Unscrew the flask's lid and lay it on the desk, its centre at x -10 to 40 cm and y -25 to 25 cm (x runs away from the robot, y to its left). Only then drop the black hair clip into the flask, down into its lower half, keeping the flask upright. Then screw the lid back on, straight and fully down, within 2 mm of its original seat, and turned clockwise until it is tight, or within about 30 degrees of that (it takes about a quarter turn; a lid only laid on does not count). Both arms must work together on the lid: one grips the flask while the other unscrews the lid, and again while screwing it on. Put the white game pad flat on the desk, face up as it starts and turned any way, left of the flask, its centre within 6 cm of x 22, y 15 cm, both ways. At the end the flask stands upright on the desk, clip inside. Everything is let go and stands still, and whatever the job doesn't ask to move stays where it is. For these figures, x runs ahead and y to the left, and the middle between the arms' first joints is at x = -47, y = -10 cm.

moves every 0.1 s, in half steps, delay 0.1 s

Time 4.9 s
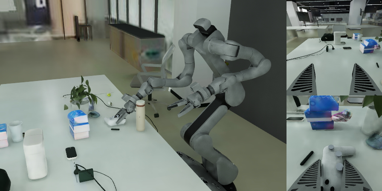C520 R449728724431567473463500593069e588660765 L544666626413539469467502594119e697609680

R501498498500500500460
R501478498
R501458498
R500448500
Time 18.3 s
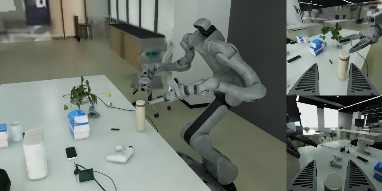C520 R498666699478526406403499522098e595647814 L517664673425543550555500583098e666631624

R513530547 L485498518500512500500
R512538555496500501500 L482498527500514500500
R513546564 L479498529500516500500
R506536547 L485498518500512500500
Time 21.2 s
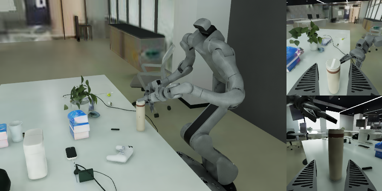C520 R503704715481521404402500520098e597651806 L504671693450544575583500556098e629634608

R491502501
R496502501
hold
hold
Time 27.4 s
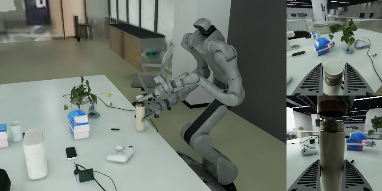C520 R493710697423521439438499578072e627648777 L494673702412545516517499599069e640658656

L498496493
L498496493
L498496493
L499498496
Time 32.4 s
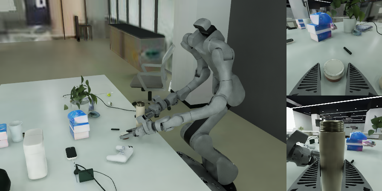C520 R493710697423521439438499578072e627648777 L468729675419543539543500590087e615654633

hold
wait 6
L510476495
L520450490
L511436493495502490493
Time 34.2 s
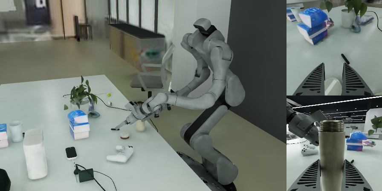C520 R493710697423521439438499578072e627648777 L458717683435566537548499587054e595648631

L459480538493502489500
L479486535493502489496
L493496531493500489495
L497496531495500490500
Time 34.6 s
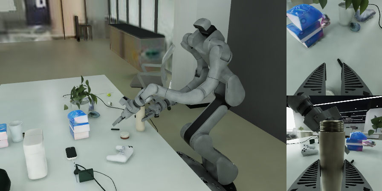C520 R493710697423521439438499578072e627648777 L453716692443575533550500587046e580643637

L499498525496500492500
L499498521496500494500
L500500517
L499498515498502495500
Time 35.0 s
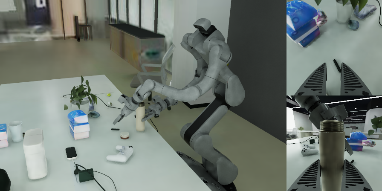C520 R493710697423521439438499578072e627648777 L453716696446578531550499587046e575641640

L500500511
L500498513498500495500
L501500515
L498498512
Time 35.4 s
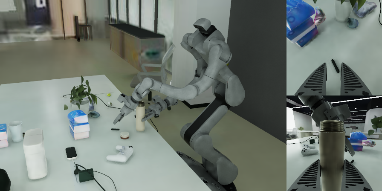C520 R493710697423521439438499578072e627648777 L454716698448580530550499587046e572640642

L499500504
hold
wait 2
L495516502
L487530506
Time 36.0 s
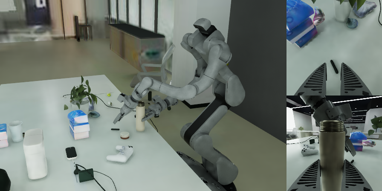C520 R493710697423521439438499578072e627648777 L453718699449581530550499587046e571639644

L480546510
L474556512
L482536508
L487522508
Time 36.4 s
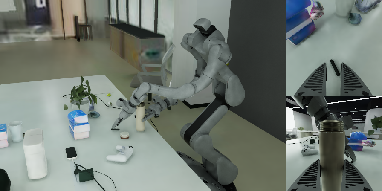C520 R493710697423521439438499578072e627648777 L451727700449581530550499587046e569638646

L485522507
L489518507
L494508504
L497500503500500500468
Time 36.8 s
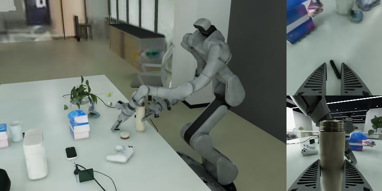C520 R493710697423521439438499578072e627648777 L449731701449581530550499587046e567637648

L497500501500500500468
L497498503500500500486
hold
hold
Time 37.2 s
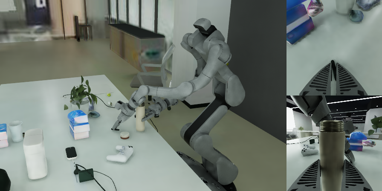C520 R493710697423521439438499578072e627648777 L448731701449581530550499587012e566637649

hold
hold
L500498500500502500487
L500500500500500500487
L500500500500500500490
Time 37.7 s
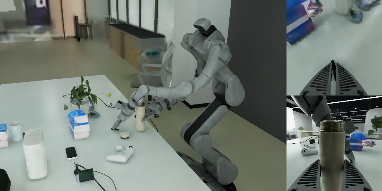C520 R493710697423521439438499578072e627648777 L448731701449581530550499587010e566636648

L500500500500500500490
L500500500500500500490
L500480500
L500460500
L501450498
L503452497
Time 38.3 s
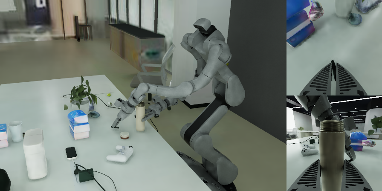C520 R493710697423521439438499578072e627648777 L448725701449581530550500587010e566636648

L501470498
L501490498
hold
hold
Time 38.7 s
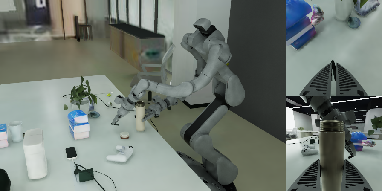C520 R493710697423521439438499578072e627648777 L448721701449581530550500587010e567637646

L499476496504502506490
L496452494507506511490
L493426478512508519490
L491406467518512526490
L510404461519512530490
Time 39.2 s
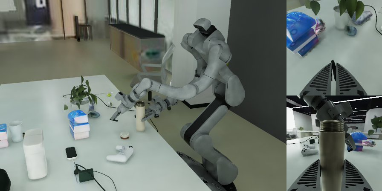C520 R493710697423521439438499578072e627648777 L446706698441571539555499584010e575640638

L532406465519512530490
L560414481520514528490
L573420492520514526490
L585426505522512527490
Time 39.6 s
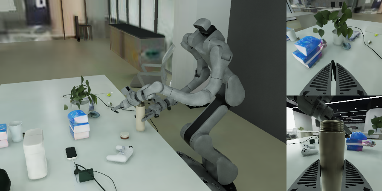C520 R493710697423521439438499578072e627648777 L452688692432553551561500580010e591644627

L589430513523512525490
L596436522521512525490
L596436522523512525490
L601440528525512524490
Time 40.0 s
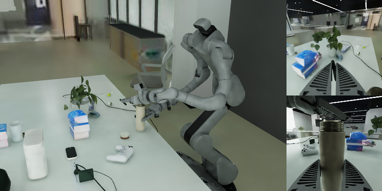C520 R493710697423521439438499578072e627648777 L468672694428531563566501575010e613648624

L600446530525512524490
L592458529523512523490
L580470525522510521490
L558482517518508515490e544510531
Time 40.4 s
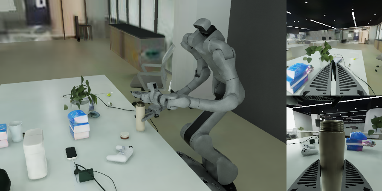C520 R493710697423521439438499578072e627648777 L486661698431507572572502569010e630650627

L551500516522508516490e524518540
L549514518527510520490
L532514512519506513490
L510522502508500507490
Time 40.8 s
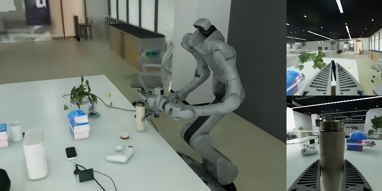C520 R493710697423521439438499578072e627648777 L496661701436489576576501565010e635653633

L503528499
L500532500
L499524502
L499520502
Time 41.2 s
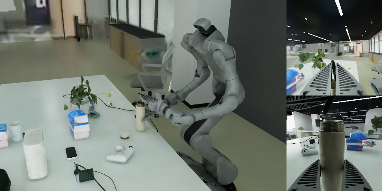C520 R493710697423521439438499578072e627648777 L497667701436486575576500565010e633654636

L499516502
L499512502502502501490
L501510503
L499508502
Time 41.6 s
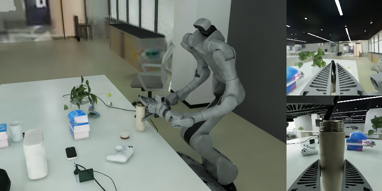C520 R493710697423521439438499578072e627648777 L497671701436486576576500564010e631655636

L499506502
L500506500
hold
hold
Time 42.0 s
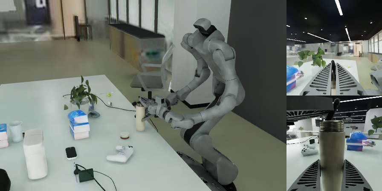C520 R493710697423521439438499578072e627648777 L497673701436486576576500564010e631655637

hold
hold
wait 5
L500500500499500502530
L500500500499500502530
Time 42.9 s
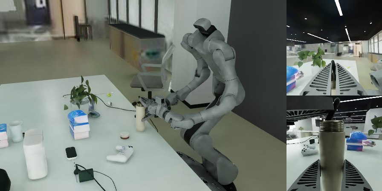C520 R493710697423521439438499578072e627648777 L497672701436485576577500564013e630655637

L500502500500500500524
L499502502500500500505
hold
hold
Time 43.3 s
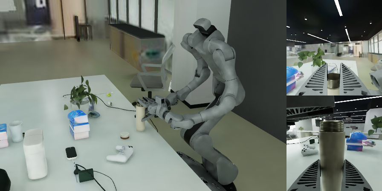C520 R493710697423521439438499578072e627648777 L497672702436485576576501564038e630655637

hold
L511486487
L522472474
L531472456496498494513
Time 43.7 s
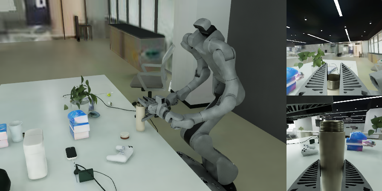C520 R493710697423521439438499578072e627648777 L498670700436484576576501565038e632654636

L537478445491496490513
L533484450491494490508
L517514453488494487515
L500542447486494485514
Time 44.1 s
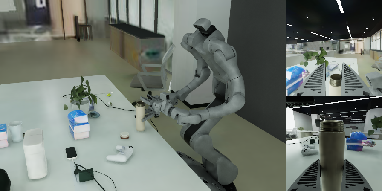C520 R493710697423521439438499578072e627648777 L504666689433493574574501567056e642649629

L492548444485494484508
L483556452486494485512
L477560458486492486511
L473560458486492486507
